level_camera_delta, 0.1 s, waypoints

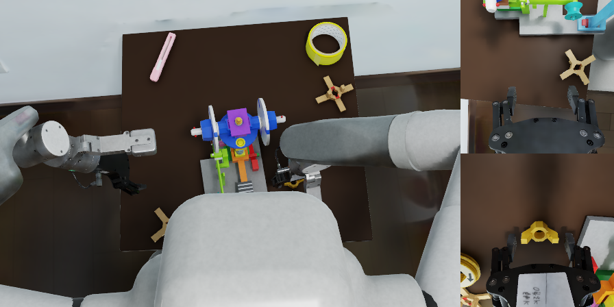R 144 1251 309, -1 100 0, -97 -1 -24, 63. L -186 1098 293, 49 87 8, 16 1 -99, 67. Camera 1291, 0 96 28, 100 0 0

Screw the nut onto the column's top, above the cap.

R502510500501500499501 L501499500500500500502
